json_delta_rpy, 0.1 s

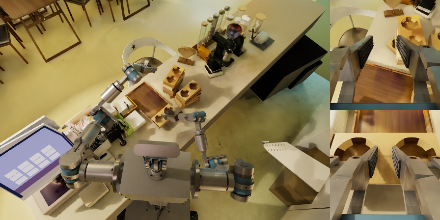R 534 1 75, 42 50 -76, 76 -66 -1, 24. L 766 100 330, 64 -31 -70, -43 -90 0, 41. Camera -162 -34 1406, 48 2 -87, 7 -100 2

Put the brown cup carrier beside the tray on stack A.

{"right": {"position": {"x": 12.9, "y": -2.7, "z": 23.8}, "rotation": {"roll": -0.5, "pitch": 0.4, "yaw": -0.9}, "grip": 0.22}, "left": {"grip": 0.45}}
